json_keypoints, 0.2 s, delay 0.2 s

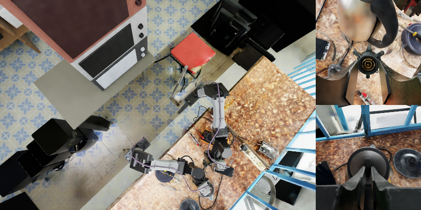R 459 -131 226, 98 -10 -16, -11 -99 -4, 10. L 371 -8 188, 49 -71 -50, -72 -65 22, 36. Camera 22 -125 1271, -13 13 -98, 68 73 0
{"right": {"points": [340.8, -119.2, 245.1, 460.3, -116.6, 226.6, 457.0, -146.4, 225.6]}, "left": {"points": [312.8, 78.2, 248.3, 351.2, -25.8, 194.4, 391.7, 10.8, 181.9]}}

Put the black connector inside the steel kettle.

{"right": {"points": [319.4, -119.3, 219.9, 438.0, -130.3, 238.2, 434.6, -150.0, 236.8]}, "left": {"points": [402.1, 95.2, 260.6, 428.6, -18.6, 231.6, 447.0, -11.7, 228.1]}}
